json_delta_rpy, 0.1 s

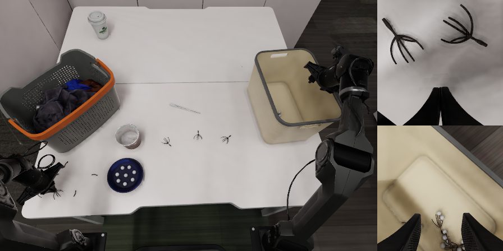R 494 -501 256, 46 -18 -87, -64 -75 -18, 39. L 200 456 34, -4 -2 -100, 78 -63 -1, 2. Camera -2 -2 866, 48 -5 -88, -3 -100 3

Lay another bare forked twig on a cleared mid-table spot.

{"right": {"grip": 0.40}, "left": {"position": {"x": 0.4, "y": 0.5, "z": 0.3}, "grip": 0.00}}
